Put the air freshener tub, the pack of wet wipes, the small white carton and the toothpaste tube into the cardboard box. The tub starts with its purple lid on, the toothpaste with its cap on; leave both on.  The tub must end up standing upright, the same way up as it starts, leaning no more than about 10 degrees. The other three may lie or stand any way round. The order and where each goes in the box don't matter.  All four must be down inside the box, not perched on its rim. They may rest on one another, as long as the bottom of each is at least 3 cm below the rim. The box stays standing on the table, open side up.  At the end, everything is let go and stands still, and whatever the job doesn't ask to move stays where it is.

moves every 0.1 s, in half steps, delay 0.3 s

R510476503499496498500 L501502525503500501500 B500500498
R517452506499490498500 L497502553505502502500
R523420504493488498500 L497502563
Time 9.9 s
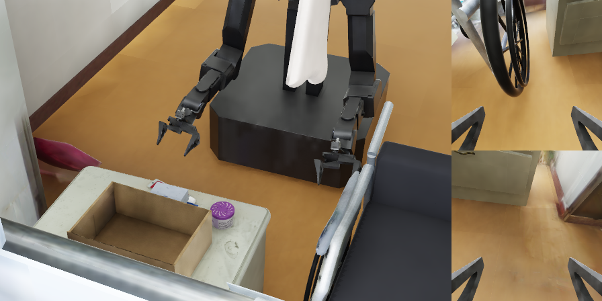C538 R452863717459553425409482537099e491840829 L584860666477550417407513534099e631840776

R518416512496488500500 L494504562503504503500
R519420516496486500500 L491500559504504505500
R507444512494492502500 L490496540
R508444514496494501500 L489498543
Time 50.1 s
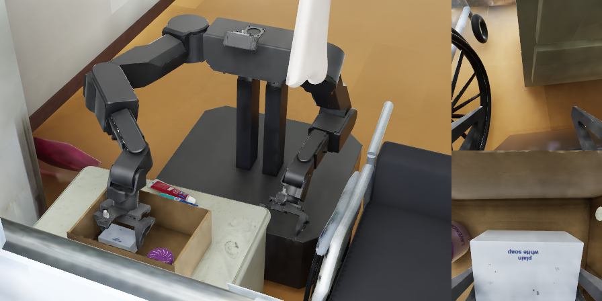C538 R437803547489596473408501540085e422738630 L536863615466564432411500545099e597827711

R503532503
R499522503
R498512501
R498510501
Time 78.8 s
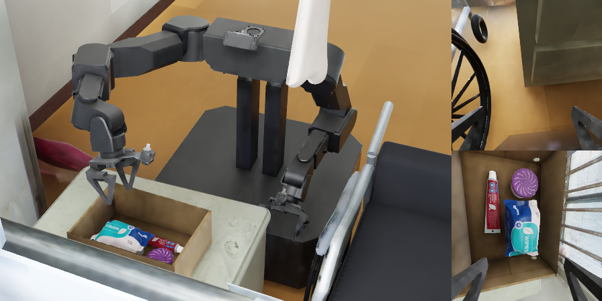C538 R437769551511593465463471412089e415726639 L535863615466564432411500545099e597827711

R493494503
R492494501
R492496501
R496496500
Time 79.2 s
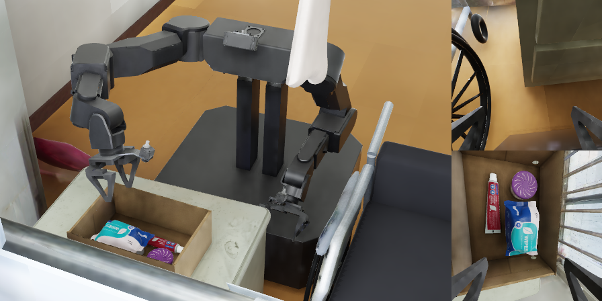C538 R437768551512593464463471412089e414727639 L535863615466564432411500545099e597827711

R497496499
R497496499
hold
hold
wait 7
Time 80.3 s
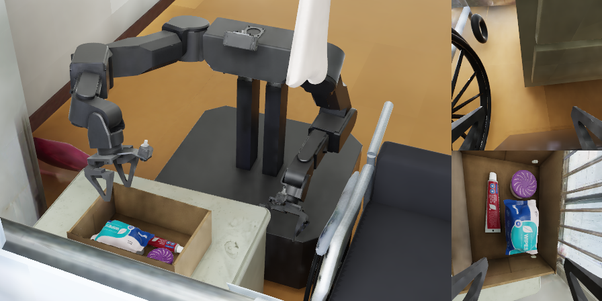C538 R436768552512593464462471412089e413727640 L535863615466564432411500545099e597827711

hold
hold
hold
hold
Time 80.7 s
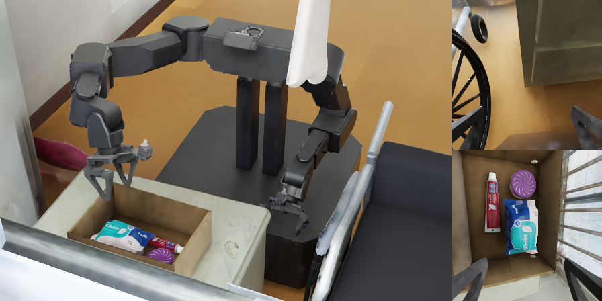C538 R436767552512592464462471412089e413726640 L535863615466564432411500545099e597827711

done
